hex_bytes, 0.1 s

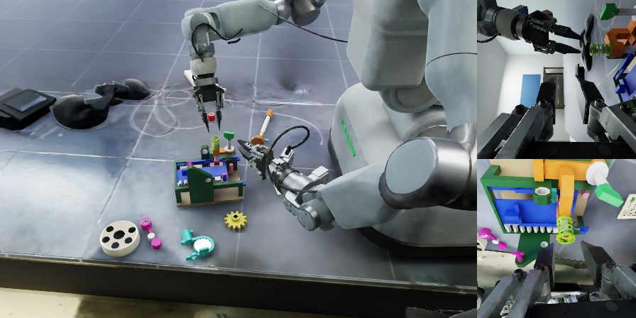R -76 678 930, 14 85 -50, 97 -1 26, 31. L 5 646 806, -63 1 78, 0 100 0, 20. Camera 873, 0 65 76, 100 0 0

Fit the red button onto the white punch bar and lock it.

84880579E8068677FAB30800800800800800800CE4
